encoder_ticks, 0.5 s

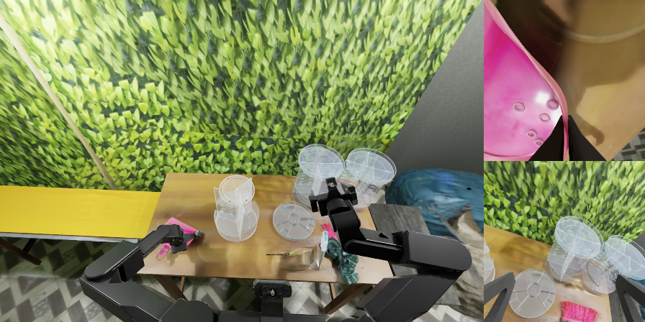R joints -103 53 83 -136 -47 -63 81, 426 -213 498, 94 1 -35, 12 -95 30, 99. L joints 59 -64 -85 87 50 -38 -55, 386 386 51, 8 4 -100, -94 -34 -9, 4. Camera -68 61 1170, 68 3 -73, 4 -100 -1
881,2653,2995,505,1516,1334,2968,99,2723,1318,1079,3040,2620,1621,1417,4

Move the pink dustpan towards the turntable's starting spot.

881,2653,2995,505,1516,1334,2968,99,2661,1379,1116,3180,2796,2185,1231,0
